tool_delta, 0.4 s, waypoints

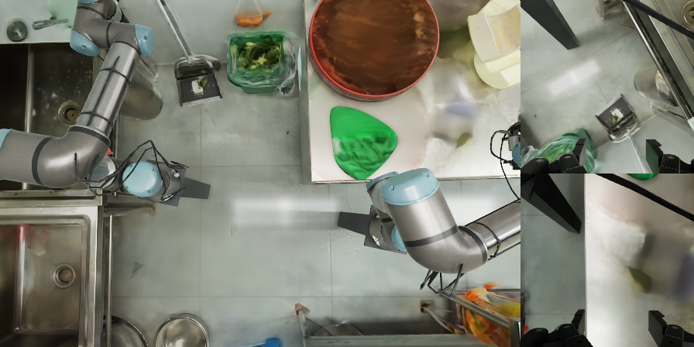R 759 1154 173, 0 100 0, -1 0 100, 70. L -494 1176 571, 0 100 0, -87 0 49, 65. Camera 1378, -4 100 9, 100 4 0

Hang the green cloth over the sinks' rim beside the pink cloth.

R500500500500500500499 L338349504500500528499
